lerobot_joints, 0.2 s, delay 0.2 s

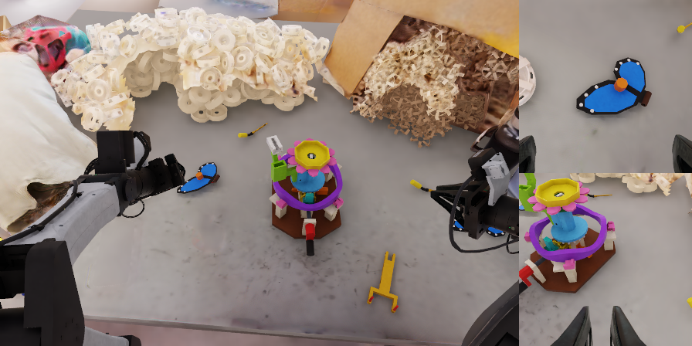R joints -36 95 77 -59 -64 -74, 352 -297 219, 60 67 -43, 73 -68 -4, 15. L joints 11 83 50 -14 13 -19, 388 268 126, 69 -9 -71, 27 -88 38, 91. Camera -66 -12 752, 62 8 -78, 13 -99 0
{"right_j1.pos": -36.0, "right_j2.pos": 94.7, "right_j3.pos": 76.5, "right_j4.pos": -59.5, "right_j5.pos": -63.6, "right_j6.pos": -73.5, "right_grip.pos": 16, "left_j1.pos": 11.1, "left_j2.pos": 83.3, "left_j3.pos": 50.2, "left_j4.pos": -14.1, "left_j5.pos": 13.1, "left_j6.pos": -19.4, "left_grip.pos": 93}

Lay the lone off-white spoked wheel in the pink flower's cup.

{"right_j1.pos": -49.4, "right_j2.pos": 91.0, "right_j3.pos": 66.0, "right_j4.pos": -68.4, "right_j5.pos": -77.3, "right_j6.pos": -89.8, "right_grip.pos": 17, "left_j1.pos": 7.1, "left_j2.pos": 90.2, "left_j3.pos": 55.9, "left_j4.pos": -19.5, "left_j5.pos": -2.3, "left_j6.pos": -31.6, "left_grip.pos": 94}
